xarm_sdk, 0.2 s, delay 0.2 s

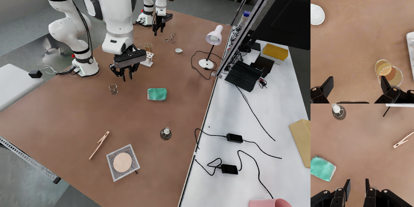R 531 -719 321, 1 0 -100, -56 -83 0, 32. L 366 25 178, 0 0 -100, -23 -97 0, 89. Camera 828 -1091 760, -20 55 -81, 90 44 7
right.set_servo_cartesian([531.3, -718.9, 321.3, -180.0, -0.4, -33.9])
right.set_gripper_position(308)
left.set_servo_cartesian([365.6, 24.9, 178.3, -179.8, 0.0, -13.4])
left.set_gripper_position(850)

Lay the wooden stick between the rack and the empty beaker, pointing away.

right.set_servo_cartesian([524.7, -763.2, 276.5, -179.8, -0.4, -44.3])
right.set_gripper_position(309)
left.set_servo_cartesian([365.6, 25.5, 177.9, -179.8, 0.1, -13.3])
left.set_gripper_position(849)
